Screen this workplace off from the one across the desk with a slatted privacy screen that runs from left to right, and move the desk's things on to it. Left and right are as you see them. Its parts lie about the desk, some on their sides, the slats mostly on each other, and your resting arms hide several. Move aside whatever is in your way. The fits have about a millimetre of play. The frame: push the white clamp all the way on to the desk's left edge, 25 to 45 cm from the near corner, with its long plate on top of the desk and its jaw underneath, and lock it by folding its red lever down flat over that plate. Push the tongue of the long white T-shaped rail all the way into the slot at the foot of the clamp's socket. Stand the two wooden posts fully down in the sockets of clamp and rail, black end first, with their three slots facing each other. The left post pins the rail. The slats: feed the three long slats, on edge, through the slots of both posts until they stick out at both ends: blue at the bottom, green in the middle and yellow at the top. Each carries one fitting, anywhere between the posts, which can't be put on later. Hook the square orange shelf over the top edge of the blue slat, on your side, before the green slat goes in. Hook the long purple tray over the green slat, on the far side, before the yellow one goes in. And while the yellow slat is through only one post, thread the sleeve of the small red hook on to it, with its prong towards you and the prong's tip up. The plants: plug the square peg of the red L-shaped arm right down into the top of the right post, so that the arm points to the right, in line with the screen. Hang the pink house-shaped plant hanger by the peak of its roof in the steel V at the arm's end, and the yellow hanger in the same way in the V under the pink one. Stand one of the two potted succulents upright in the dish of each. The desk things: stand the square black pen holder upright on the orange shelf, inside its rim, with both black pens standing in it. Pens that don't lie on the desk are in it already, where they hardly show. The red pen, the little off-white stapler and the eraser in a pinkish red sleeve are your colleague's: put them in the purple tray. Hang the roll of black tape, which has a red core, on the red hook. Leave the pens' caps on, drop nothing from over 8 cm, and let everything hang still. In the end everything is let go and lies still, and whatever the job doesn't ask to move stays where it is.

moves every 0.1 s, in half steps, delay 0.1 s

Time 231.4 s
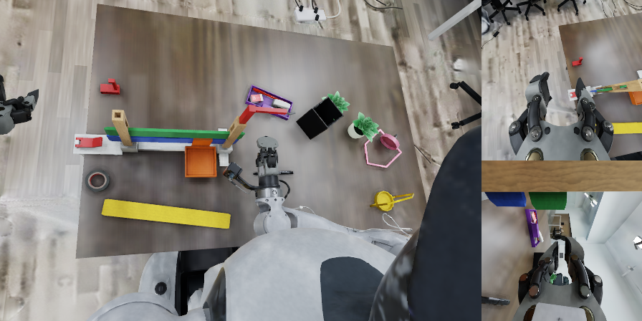C569 R568680315494502600497400501012e646661233 L427653319510557582599500488047e428601188

R507496487e507500481
R509498487
R509498489
R508500493
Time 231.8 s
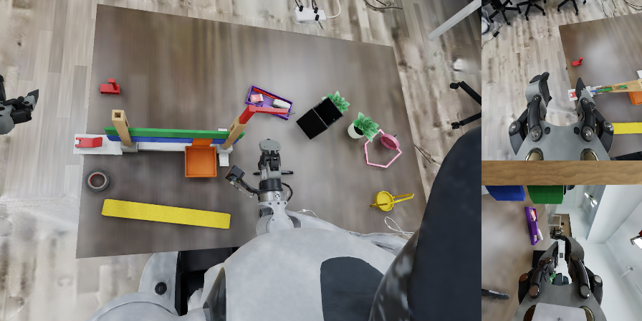C569 R570679313494502600497400502012e648661231 L427653319510557582599500488047e428601188

R504500496
hold
hold
hold
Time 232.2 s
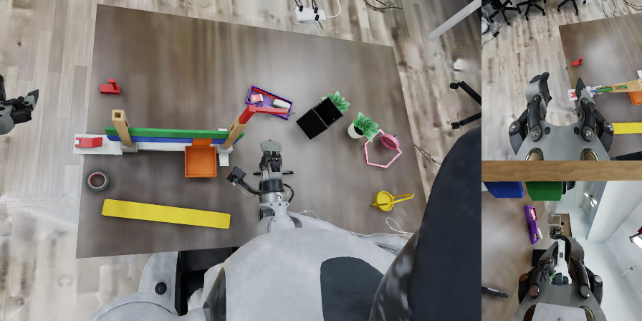C569 R570679313494502600497400502012e649660230 L427653319510557582599500488047e428601188

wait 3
R506498474486502505519
R512494447474502508519
R516496465467502510512
R518504495463502511500
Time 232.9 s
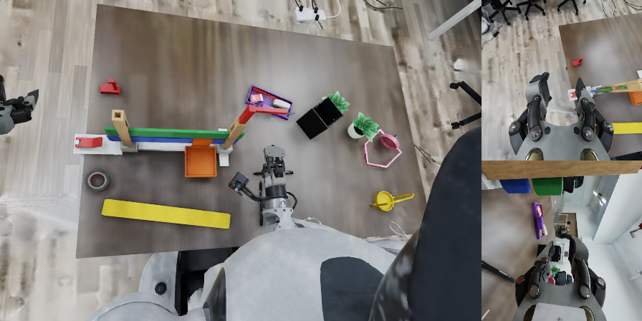C569 R572680306495518598500402518030e651659228 L427653319510557582599500488047e428601188

R517502521465502510500e507498479
R514504531465502510500e497504480
R517510537463506513500
R511506543465504514500
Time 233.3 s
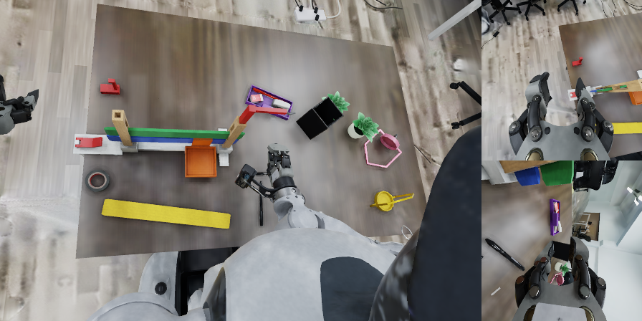C569 R575683310494545589507411546030e652659226 L427653319510557582599500488047e428601188

R512504551467504512500
R514504557467504512500
R514506559467504512500e462516525
R516508563467506510500e452518531
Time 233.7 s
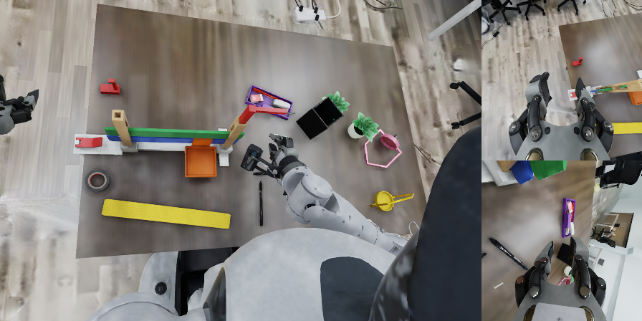C569 R577686320491567574513427568030e648660232 L427653319510557582599500488047e428601188

R512512563465508512500
R513512565467506512500
R513512567465504510500
R513514567465506510500
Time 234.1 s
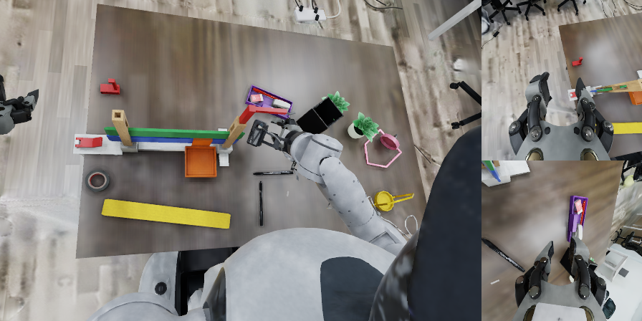C569 R580691330487584552519450585030e640661242 L427653319510557582599500488047e428601188

R511512567465506512500
R510516563465504510500e486456591
R512516561467504510500e496446590
R520514555472504506500
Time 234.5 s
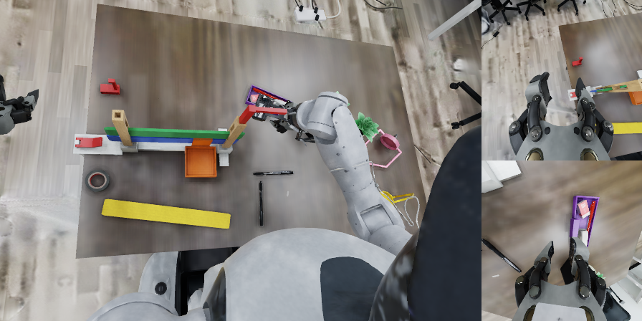C569 R582696343480594527524478594030e635654258 L427653319510557582599500488047e428601188

R515512543478504504500
R502512530482504505500e497458550
R500510522486502505500e507458544
R511510519490502501500
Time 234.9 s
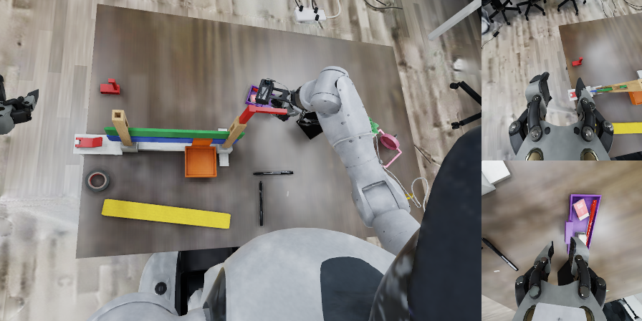C569 R584699348478596516526491596030e633647268 L427653319510557582599500488047e428601188

R507510516490502501500
R499508512490500503500
R497506512492500505500e506466528
R499508512492502505500e512462527
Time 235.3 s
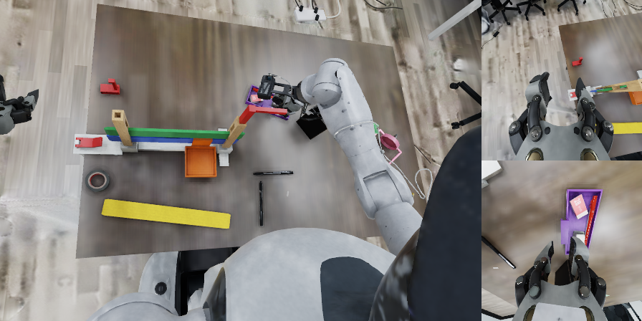C569 R583701350475596510527497596030e633643272 L427653319510557582599500488047e428601188

R513508513494502498500
R507502510
R494498504
R492498501
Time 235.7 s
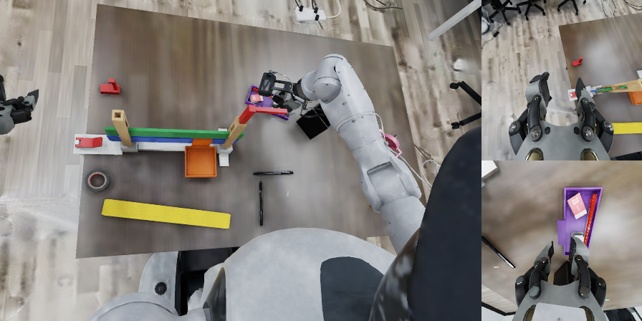C569 R585702352477597507527499596030e633639275 L427653319510557582599500488047e428601188

R494498500
R496498500
R496498500
R496498500
R494498500
R494498500
R496498500
R496498500
R496498500
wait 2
R492520503
R488540503
R490546499
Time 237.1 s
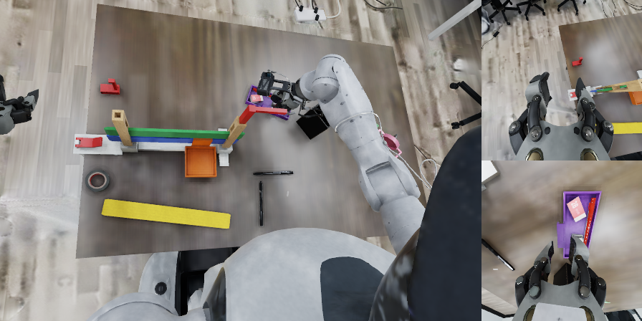C569 R583706352476597508528499596030e632639275 L427653319510557582599500488047e428601188

R492542499e493490511
R494526498e501484512
R506512502
R506504504500500498469
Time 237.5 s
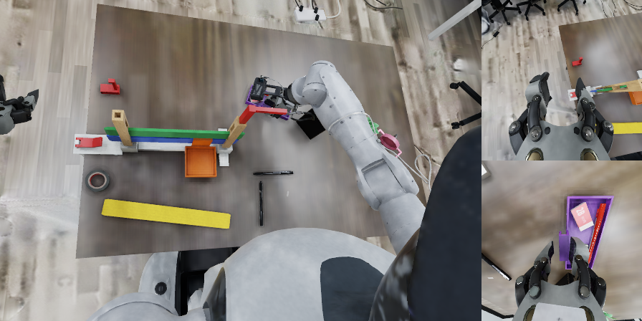C569 R582711352476597507527500596030e631638276 L427653319510557582599500488047e428601188

R504504502500500500469
R502502502500500500482
R502500500500500500482
R502502500500500500482
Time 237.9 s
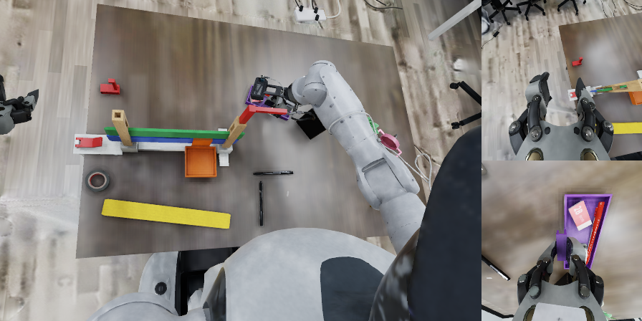C569 R582711352476597507527500596018e631638277 L427653319510557582599500488047e428601188

R502486500
R502472500
R500452504
R502438506
R503456508e521476511
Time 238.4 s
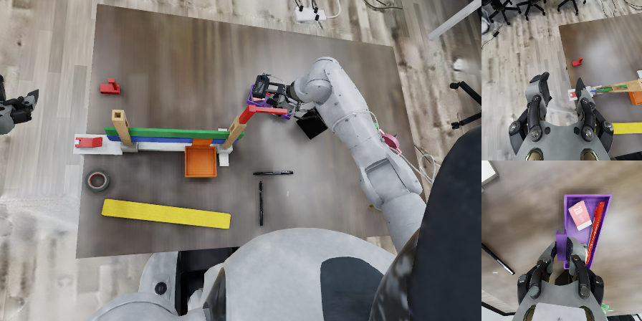C569 R582702352475597506527501596018e633636277 L427653319510557582599500488047e428601188

R502482506e515480509
R508498503
R504498502
hold
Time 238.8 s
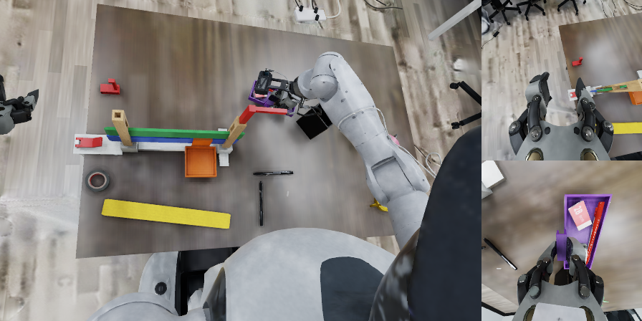C569 R582701352476597507527500596018e634634278 L427653319510557582599500488047e428601188

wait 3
R468466500500498502490
R436432496500494504490
R405418493503488508490
R399426489503488508490e470462528
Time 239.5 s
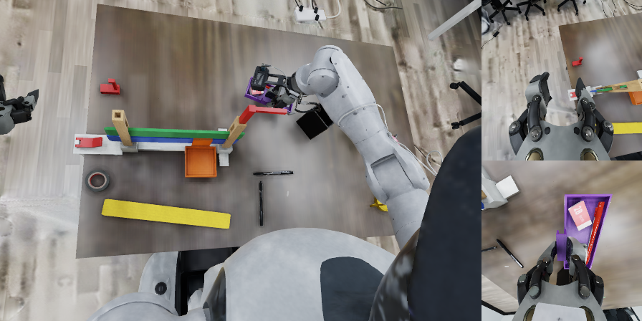C569 R570690350472596505523501597018e631631281 L427653319510557582599500488047e428601188

R411446486500490506490e474460528
R429456489502490502490
R435462488500490502490
R455476491500494502490
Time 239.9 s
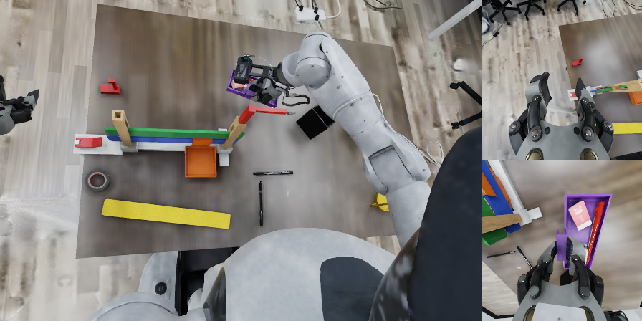C569 R557682348470595504518502598018e627626284 L427653319510557582599500488047e428601188

R455476487500494502490e489470515
R447472482500492502490e487464517
R439464484504490502490
R455476487502494502490
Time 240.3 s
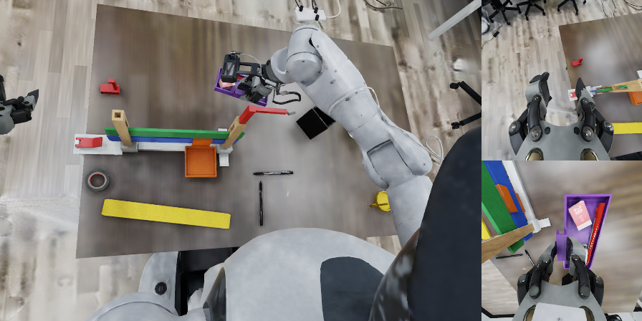C569 R547677345468595503513502599018e623621287 L427653319510557582599500488047e428601188

R455478481500494502490
R448476476500492500490e475468512
R434468471500490500490e469460514
R459478485502494498490
